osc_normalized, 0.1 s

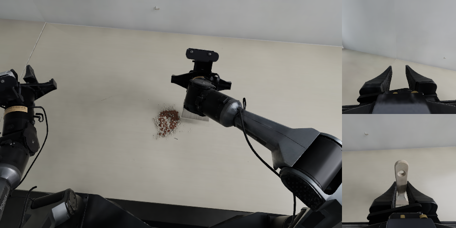R 402 -43 181, 72 -9 -69, -8 -100 4, 23. L 304 429 279, 91 38 -16, 39 -92 1, 35. Camera -24 17 790, 43 3 -90, 9 -100 1

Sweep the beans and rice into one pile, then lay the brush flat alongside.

[0.036, 0.076, -0.028, -0.009, -0.095, -0.036, 1.00, 0.000, 0.000, 0.000, 0.000, 0.000, 0.000, 0.29]
